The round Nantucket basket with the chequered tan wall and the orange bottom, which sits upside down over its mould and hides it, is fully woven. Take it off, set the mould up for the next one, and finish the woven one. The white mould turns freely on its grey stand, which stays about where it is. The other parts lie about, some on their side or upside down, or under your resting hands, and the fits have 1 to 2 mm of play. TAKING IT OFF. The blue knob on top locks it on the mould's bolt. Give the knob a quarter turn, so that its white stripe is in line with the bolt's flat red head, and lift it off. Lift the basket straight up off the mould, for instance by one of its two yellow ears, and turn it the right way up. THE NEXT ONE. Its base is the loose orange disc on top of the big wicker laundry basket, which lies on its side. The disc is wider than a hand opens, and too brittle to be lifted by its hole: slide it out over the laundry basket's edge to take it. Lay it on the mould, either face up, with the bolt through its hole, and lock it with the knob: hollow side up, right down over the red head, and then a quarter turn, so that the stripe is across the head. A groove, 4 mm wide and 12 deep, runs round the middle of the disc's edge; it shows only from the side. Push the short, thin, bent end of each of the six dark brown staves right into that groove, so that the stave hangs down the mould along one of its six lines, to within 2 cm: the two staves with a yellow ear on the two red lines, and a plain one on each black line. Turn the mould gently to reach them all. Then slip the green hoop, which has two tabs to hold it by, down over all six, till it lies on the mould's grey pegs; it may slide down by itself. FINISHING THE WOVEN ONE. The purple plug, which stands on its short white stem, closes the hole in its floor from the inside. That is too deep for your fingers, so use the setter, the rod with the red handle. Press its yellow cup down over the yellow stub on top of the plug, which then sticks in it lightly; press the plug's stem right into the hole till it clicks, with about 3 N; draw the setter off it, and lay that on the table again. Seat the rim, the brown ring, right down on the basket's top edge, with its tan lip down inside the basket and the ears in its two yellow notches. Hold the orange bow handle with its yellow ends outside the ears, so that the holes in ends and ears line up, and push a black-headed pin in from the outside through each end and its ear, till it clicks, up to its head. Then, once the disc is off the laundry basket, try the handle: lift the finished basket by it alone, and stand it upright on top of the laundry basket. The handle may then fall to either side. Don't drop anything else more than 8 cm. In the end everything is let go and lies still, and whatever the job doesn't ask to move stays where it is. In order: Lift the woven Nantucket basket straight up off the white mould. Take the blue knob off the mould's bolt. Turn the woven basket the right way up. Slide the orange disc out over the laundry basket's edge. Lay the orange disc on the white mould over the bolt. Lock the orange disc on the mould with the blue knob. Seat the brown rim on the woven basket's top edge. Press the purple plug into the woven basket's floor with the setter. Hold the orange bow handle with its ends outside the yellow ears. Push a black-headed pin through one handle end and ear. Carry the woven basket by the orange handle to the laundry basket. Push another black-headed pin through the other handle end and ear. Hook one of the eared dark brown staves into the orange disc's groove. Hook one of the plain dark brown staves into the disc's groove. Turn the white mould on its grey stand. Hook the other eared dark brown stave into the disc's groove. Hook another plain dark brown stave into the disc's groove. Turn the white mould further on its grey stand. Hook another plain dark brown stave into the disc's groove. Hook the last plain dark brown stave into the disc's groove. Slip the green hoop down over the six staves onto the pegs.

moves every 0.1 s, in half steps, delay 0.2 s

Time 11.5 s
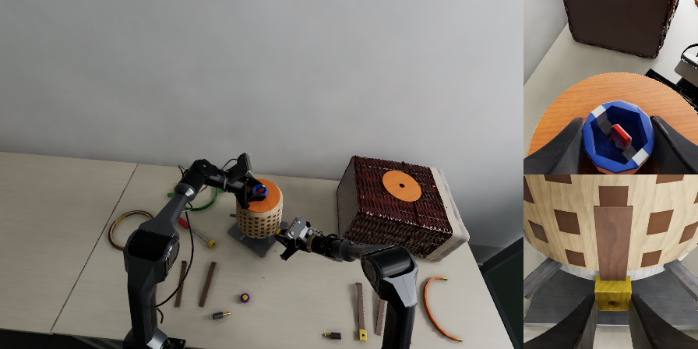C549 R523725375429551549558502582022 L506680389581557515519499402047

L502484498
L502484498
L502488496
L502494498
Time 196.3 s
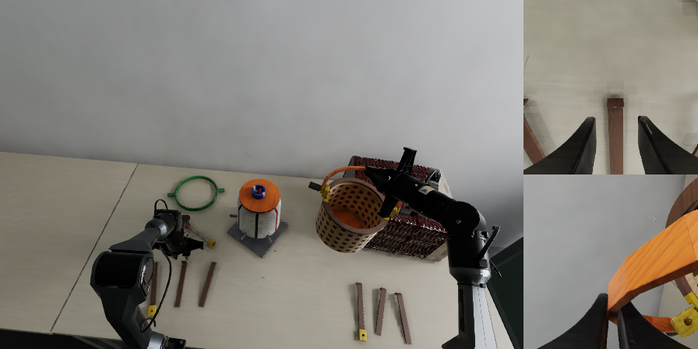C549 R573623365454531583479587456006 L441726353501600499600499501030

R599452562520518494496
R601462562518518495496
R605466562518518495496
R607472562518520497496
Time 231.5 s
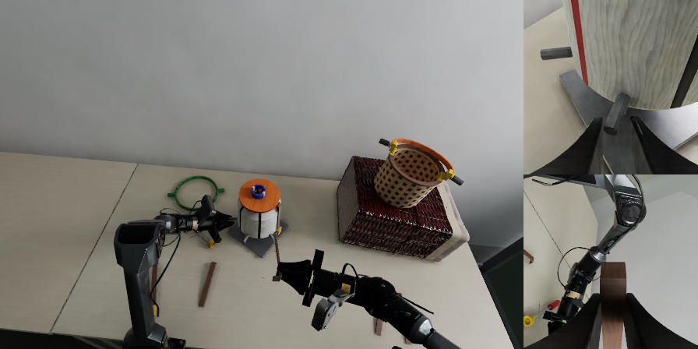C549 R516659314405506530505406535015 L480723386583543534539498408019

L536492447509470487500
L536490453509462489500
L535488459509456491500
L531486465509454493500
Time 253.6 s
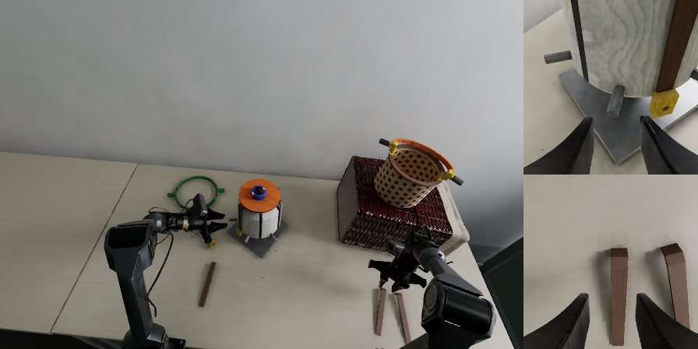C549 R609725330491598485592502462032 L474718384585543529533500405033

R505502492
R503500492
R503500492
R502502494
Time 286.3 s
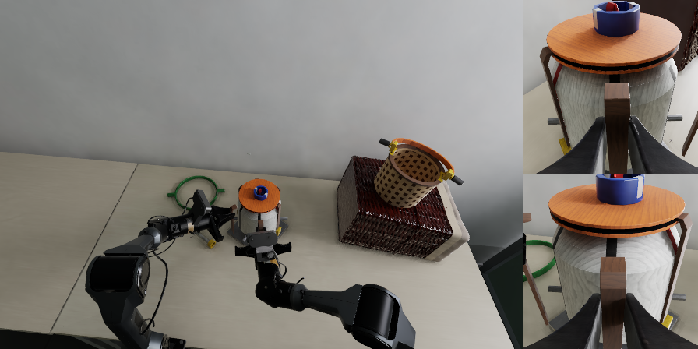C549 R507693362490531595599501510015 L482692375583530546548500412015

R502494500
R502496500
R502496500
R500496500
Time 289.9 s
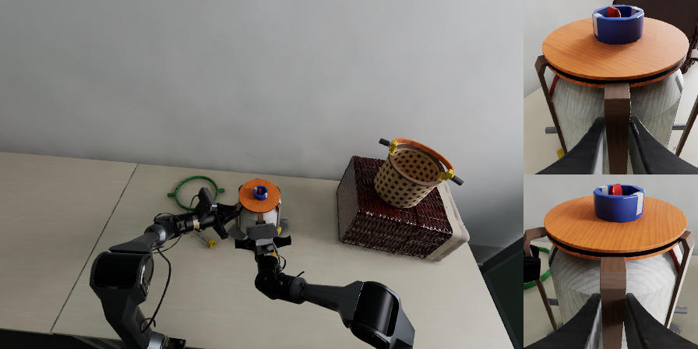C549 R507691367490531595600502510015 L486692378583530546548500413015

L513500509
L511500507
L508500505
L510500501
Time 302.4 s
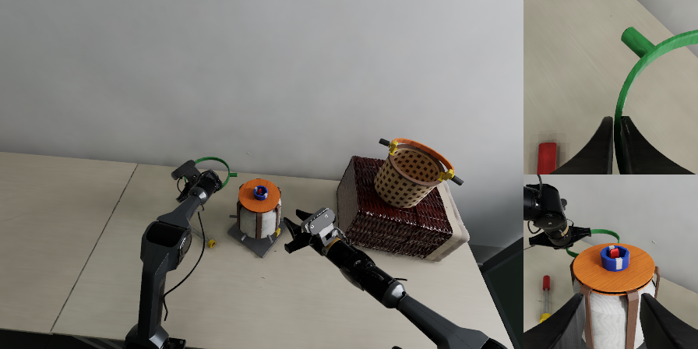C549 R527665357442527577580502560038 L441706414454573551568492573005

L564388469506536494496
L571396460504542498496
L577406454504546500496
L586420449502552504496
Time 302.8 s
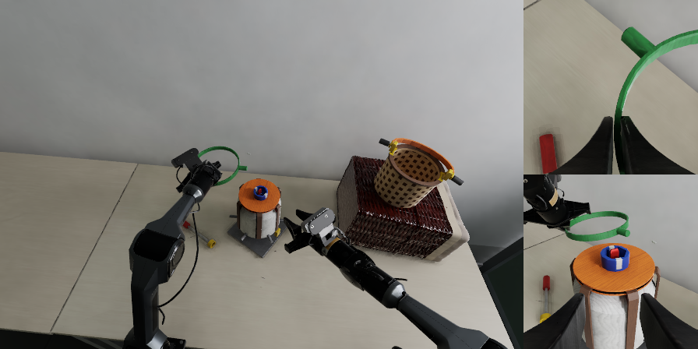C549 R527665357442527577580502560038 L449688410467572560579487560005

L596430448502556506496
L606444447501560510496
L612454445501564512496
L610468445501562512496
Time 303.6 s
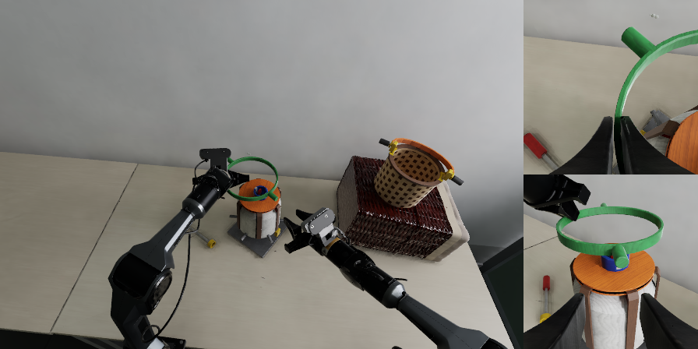C549 R527665357442527577580502560038 L477671394499572570600498503005

L523490488502510498496
L514490495502506496496
L512490495504504494496
L512488495504502494496
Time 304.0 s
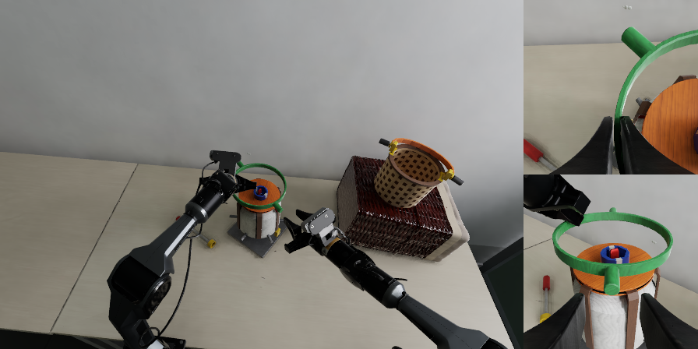C549 R527665357442527577580502560038 L482670391504572569600502492005

L512488497504502494496
L510490497
L508492497
L506496500
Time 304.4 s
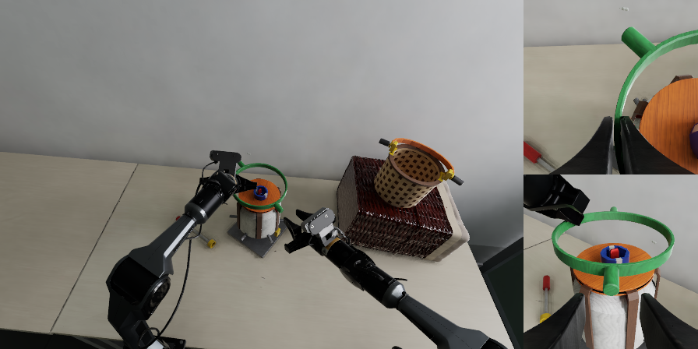C549 R527665357442527577580502560038 L483670390505572569600501491005

hold
hold
hold
hold
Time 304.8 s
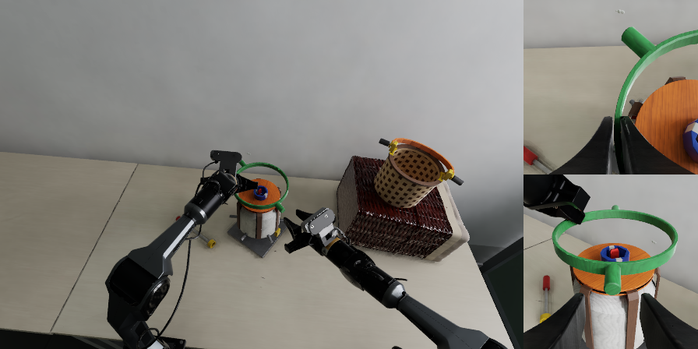C549 R527665357442527577580502560038 L484669390507571570600500491005

R496502504
R493502509
R486506521502502500500
R478510532504504500500
R475508538504504502491
R477502536504504502491
R478498532506502502500
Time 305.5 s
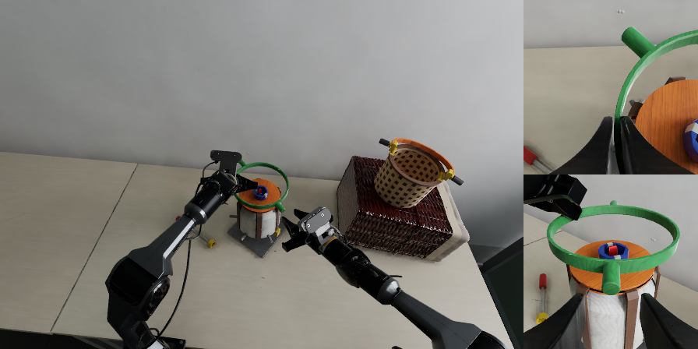C549 R526668360443528578581501559036 L484669390507571570600500491005

R484494521506502502500
R485494519
R485494519
R486496521
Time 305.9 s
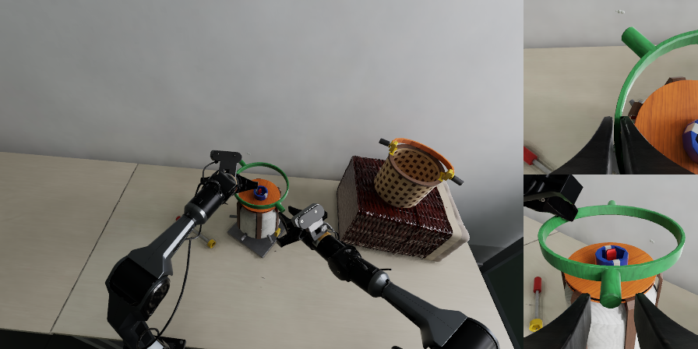C549 R523669363445527579582500558030 L484669390507571570600500491005

R486496521
R485496519
R487494519
R489494515
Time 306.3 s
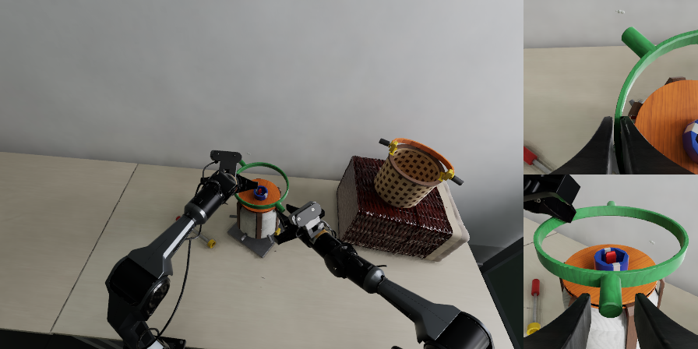C549 R522670365445527579582500557030 L484669390507571570600500491005

R493492511
R495492508
R494492506
R494492506
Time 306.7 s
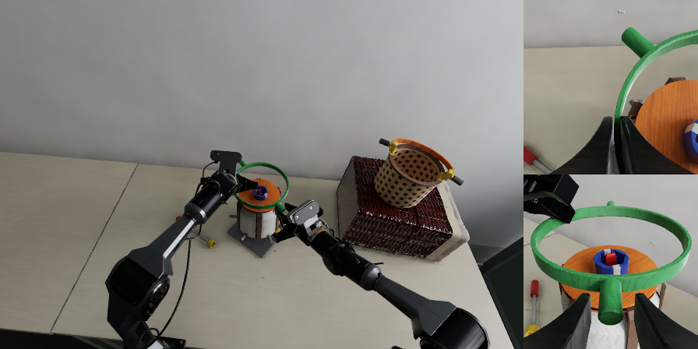C549 R521670367445527579582500557030 L484669390507571570600500491005

R495492508
R494494506
R496496504
hold
hold
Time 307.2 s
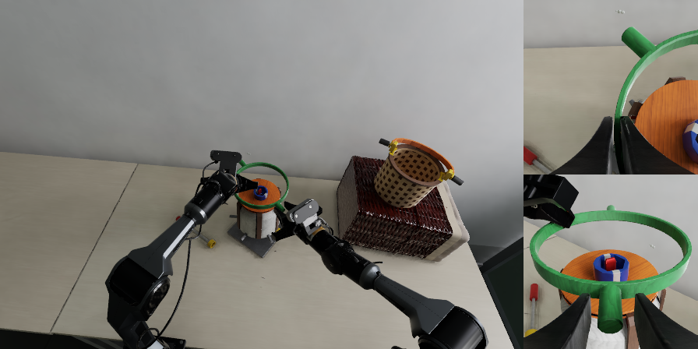C549 R520669367445526579582500557030 L484669390507571570600500491005

hold
R500500500500500500471
R500500500500500500471
R502500502500500500485
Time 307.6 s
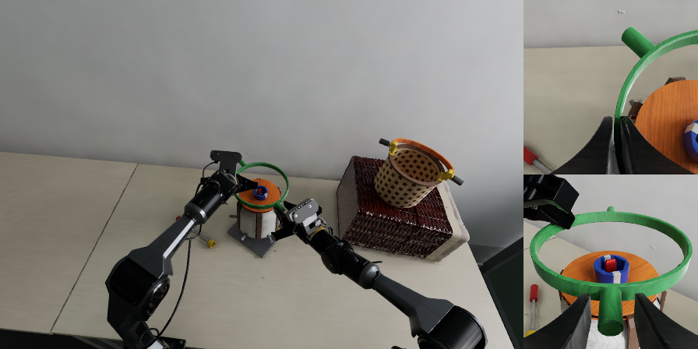C549 R520669368444526579582500557023 L484669390507571570600499491005

R502500502500500500486
R502500502500500500486
hold
L500500498500500500514
L500500500500500500514
L499494492500500500510
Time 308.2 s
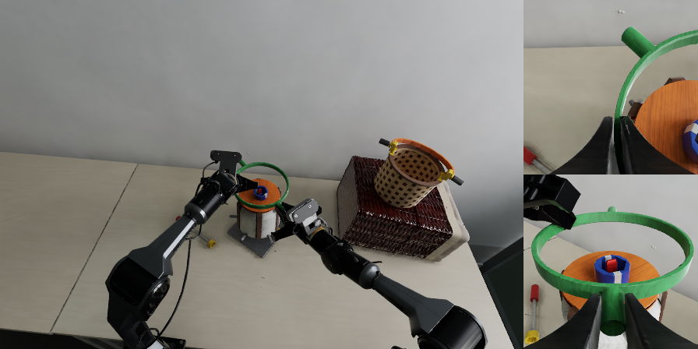C549 R520669368444526579582500558016 L484669390507571570600499491007

L499488486
L498474472
L495464458
L491466459
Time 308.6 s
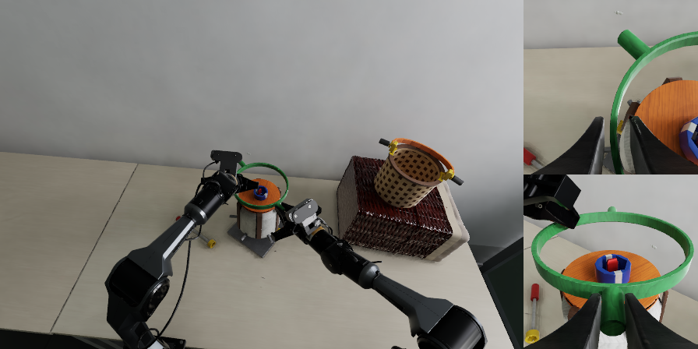C549 R520669368444526579582500558016 L484668389508571570600499490018

L489472467
R500506500 L490484481
R500516500 L493492489
R498534502498498500490 L493496493
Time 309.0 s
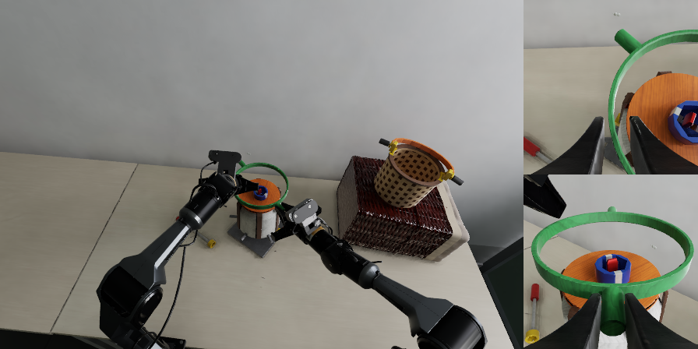C549 R520669368444526579582500558016 L484663384508570571599499490018

R498552500496496500490 L496498494
R498552498494496498490 L475500486496498502500
R498544498 L456502475
R500526498 L418516450494500504500
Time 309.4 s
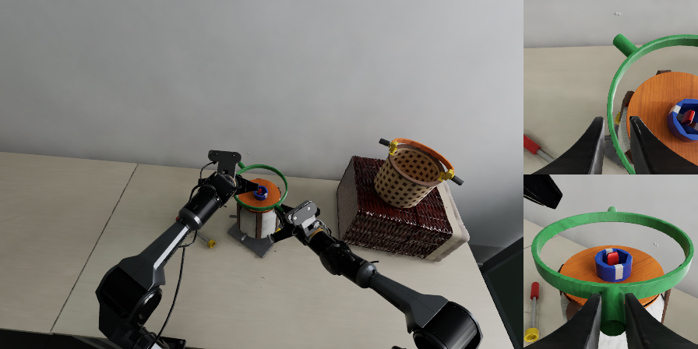C549 R519673368443526578581501559016 L484662383508571570600499490018

R502516498 L384532433492502505500
R502510498 L373546414492502505500
R502510498 L374552404494502502500
R502510498 L387564395
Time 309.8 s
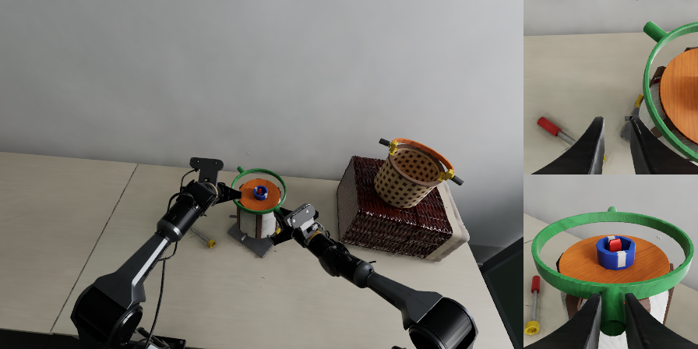C549 R519676368443527577581501559016 L470664375506573568600500491018

R502510496 L395572388498500500500
R502508498 L413582389500498500500
R502506498 L425588390
L449576416502498500500
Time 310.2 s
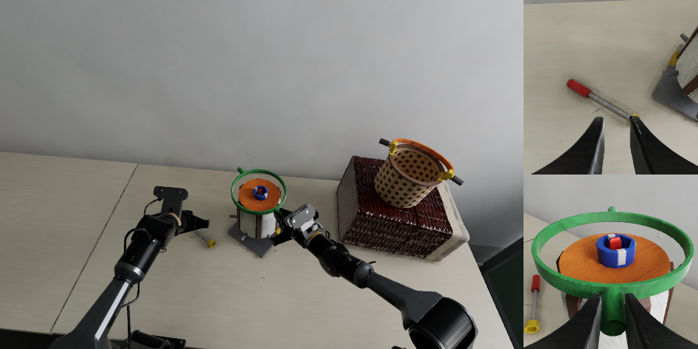C549 R519677368443527577581501559016 L450674356505574567600500492018

L467560438504498500500
L484534469
L493516489
L498506498
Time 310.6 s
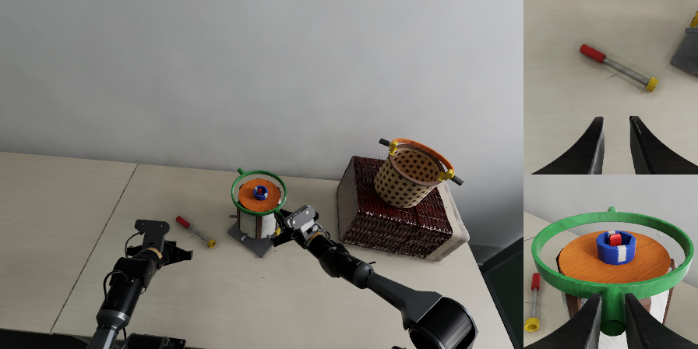C549 R519678368443527577581501559016 L441685342505574568600500493018

L498504500
L498506500
L498506498
L498506498
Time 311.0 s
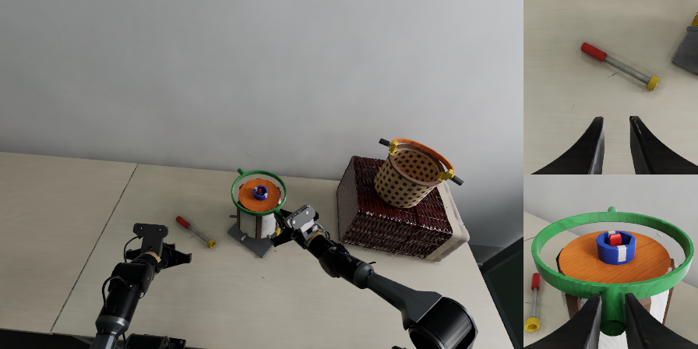C549 R519678368443527577581501559016 L441686341505573568600500493018

L500504500
hold
hold
hold
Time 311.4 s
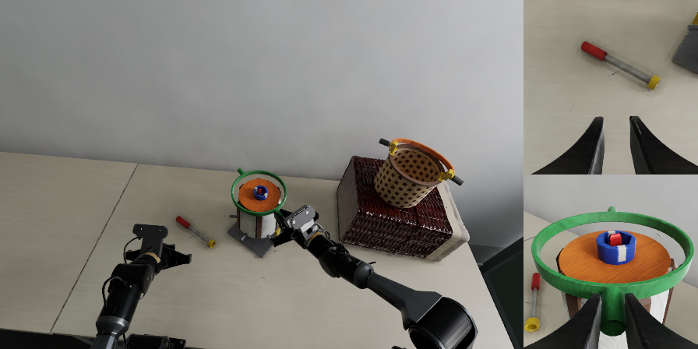C549 R519678368443527577581501559016 L441687341505573568600500493018

hold
R500502502
R500506502
R500516504
R500524504502500500490
R500534504
R500536504
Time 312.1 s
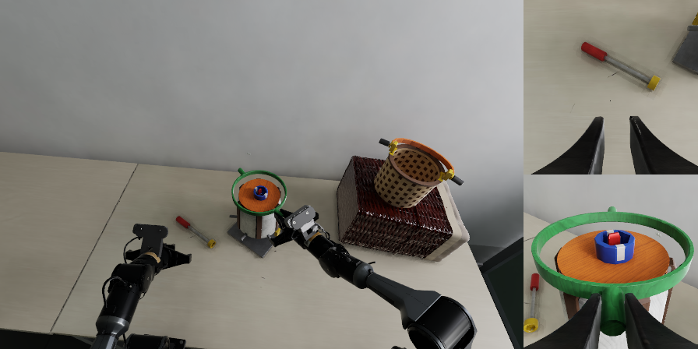C549 R520679368443527578581501559016 L441687341505573569600500493018

R500538504
R500540502
R498542502
R500540502
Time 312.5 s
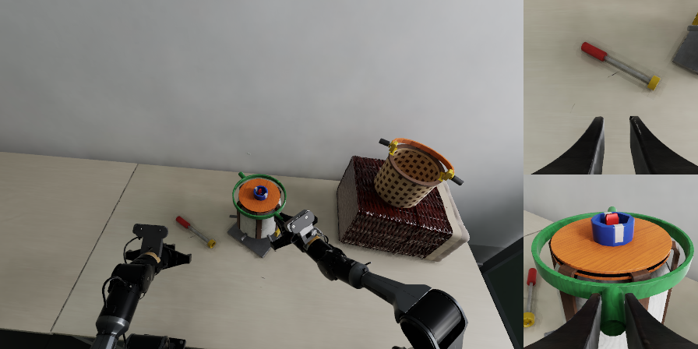C549 R520685368443527578581502559016 L441687341505573569600500493018

R500530502
R500526502
R500522502
R500520502
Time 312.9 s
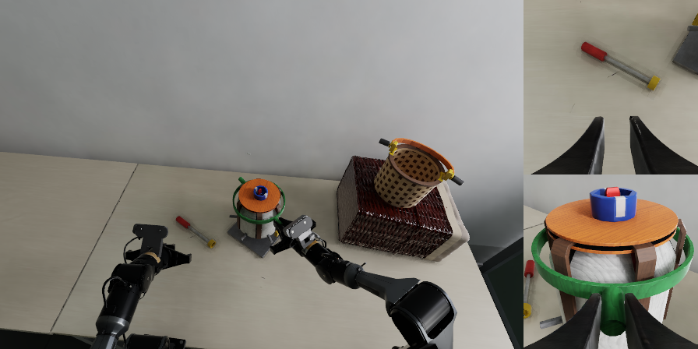C549 R520691368443527577581501559016 L441687341505573569600500493018

R502520502
R502518500
R502518500
R500518500
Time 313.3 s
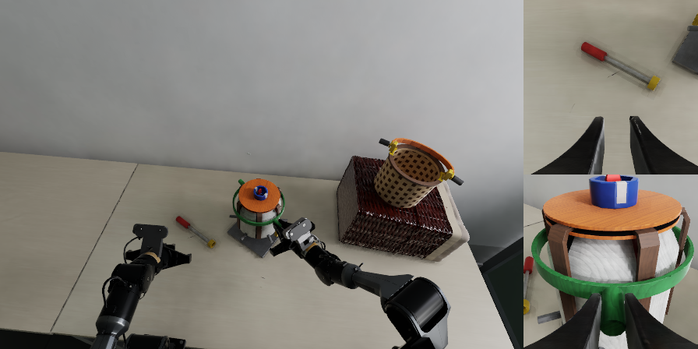C549 R520694368442526577580501559016 L441687341505573569600500493018

R500512502
R500508502
hold
hold
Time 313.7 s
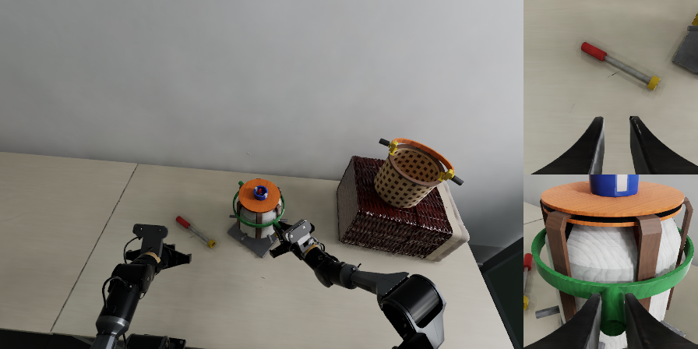C549 R520697368442526577580501559016 L441687341505573569600500493018

hold
R502504500
R500506500
R500510500
R500514500
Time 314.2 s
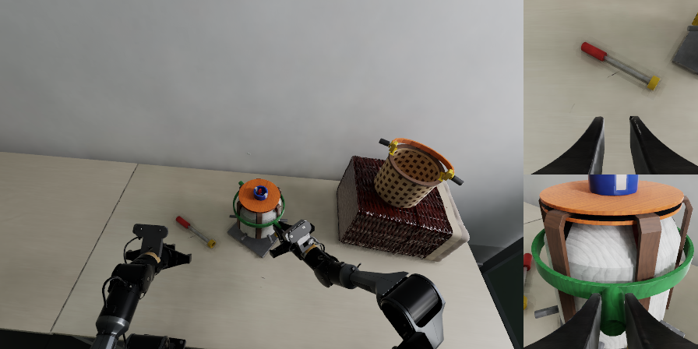C549 R520697369443526578581501559016 L441687341505573569600500493018

R500514500
R500514500
R500516500
R500514500
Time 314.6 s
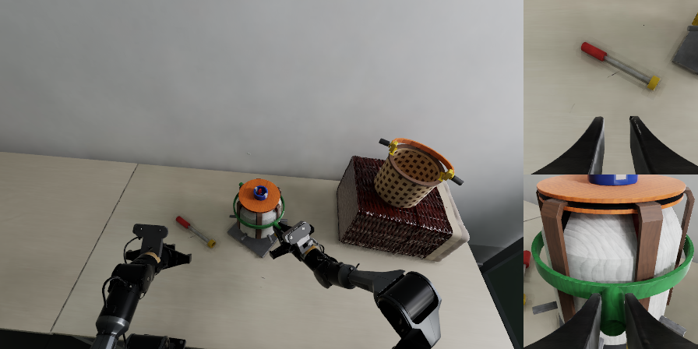C549 R520699369443527578581501559016 L441687341505573569600500493018

R500516500
R500516500
R500514500
R500516500
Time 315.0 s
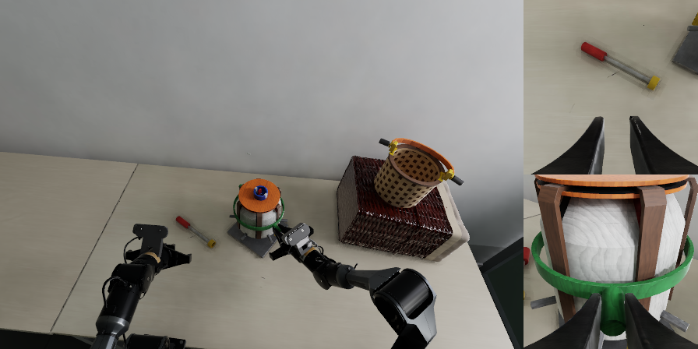C549 R520702368443527578581501559016 L441687341505573569600500493018

R500516500
R500516500
R500516500
R500516500
